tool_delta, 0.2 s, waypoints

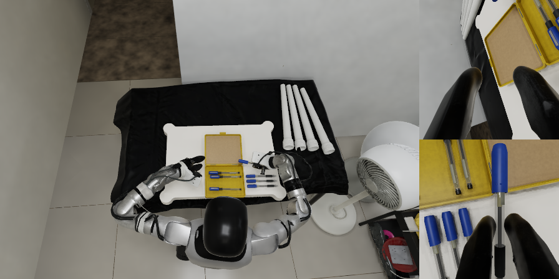R 220 1029 443, -52 80 28, 19 -22 96, 7. L -14 954 416, 72 46 52, -26 87 -42, 28. Camera 1155, 2 88 48, 100 -2 0

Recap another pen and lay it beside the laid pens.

R443497517503496486493 L494511494479502474501
